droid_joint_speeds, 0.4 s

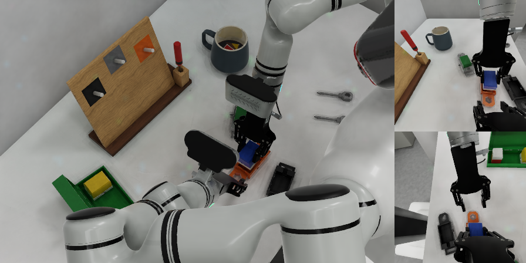R joints 46 106 51 75 69 -70 -222, 242 -8 60, -14 36 -92, 99 3 -14, 33. L joints -50 -77 1 -94 -29 2 155, 238 63 53, 11 -57 -81, -99 -17 -2, 48. Camera -31 463 1079, 33 -37 -87, -75 -66 0

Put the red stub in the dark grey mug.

[0.00, 0.00, 0.00, 0.00, 0.00, 0.00, 0.00, 0.65, -0.38, -0.14, 0.36, 0.27, -0.09, -0.34, -0.13, 0.24]
